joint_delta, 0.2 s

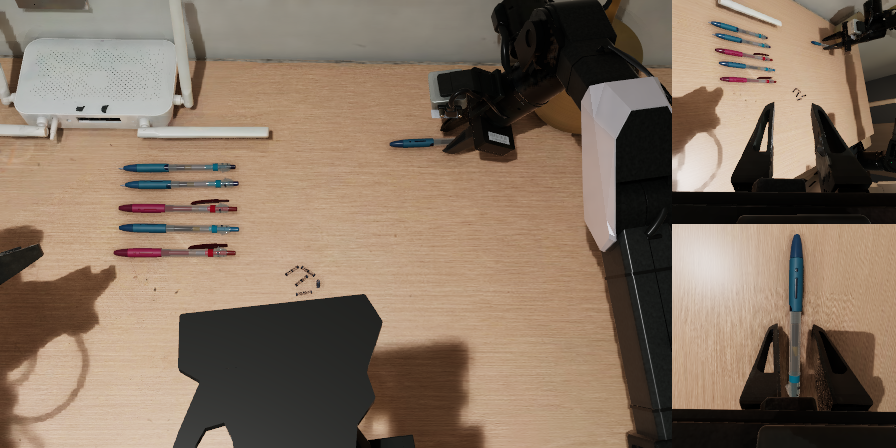R joints 3 154 -141 63 30 -84, 501 -228 18, 10 49 -87, 99 -6 8, 25. L joints 6 78 -32 -14 -43 -17, 299 234 217, 60 -65 -47, -25 -71 65, 30. Camera -11 7 851, 44 -8 -90, -13 -99 3

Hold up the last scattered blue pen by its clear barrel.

R499496534469500501499 L500500500500500500501
